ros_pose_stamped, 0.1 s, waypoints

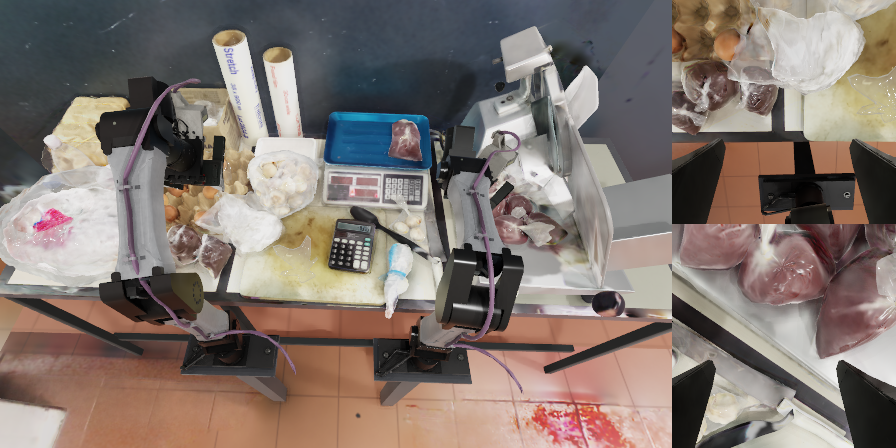R 330 -353 191, 36 -64 -68, -82 -56 10, 87. L 276 270 313, 49 -1 -87, -3 -100 0, 87. Camera -188 -46 892, 54 3 -84, 3 -100 -2
right_pose: {position: {x: 0.3303, y: -0.3533, z: 0.1910}, orientation: {x: 0.820, y: -0.409, z: 0.330, w: 0.226}}
right_gripper: {position: 0.0867}
left_pose: {position: {x: 0.2759, y: 0.2703, z: 0.3133}, orientation: {x: 0.968, y: -0.014, z: 0.252, w: 0.004}}
left_gripper: {position: 0.0870}

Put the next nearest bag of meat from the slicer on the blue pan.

right_pose: {position: {x: 0.2714, y: -0.4100, z: 0.2045}, orientation: {x: 0.731, y: -0.525, z: 0.350, w: 0.262}}
right_gripper: {position: 0.0870}
left_pose: {position: {x: 0.2759, y: 0.2703, z: 0.3134}, orientation: {x: 0.967, y: -0.014, z: 0.252, w: 0.004}}
